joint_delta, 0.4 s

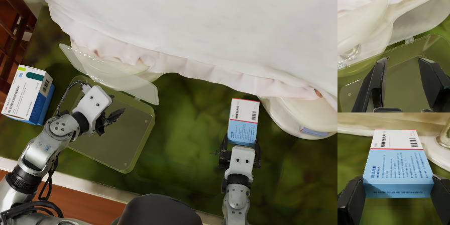R joints -4 -2 11 -21 -2 29 -1, 308 -114 36, 93 10 -36, 13 -99 6, 62. L joints -8 62 16 -28 -54 55 -19, 289 192 104, 67 -44 -60, -54 -84 1, 35. Camera 109 11 974, 22 7 -97, 29 -96 0

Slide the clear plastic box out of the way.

R475519524549523462404493 L533493537532512483496499
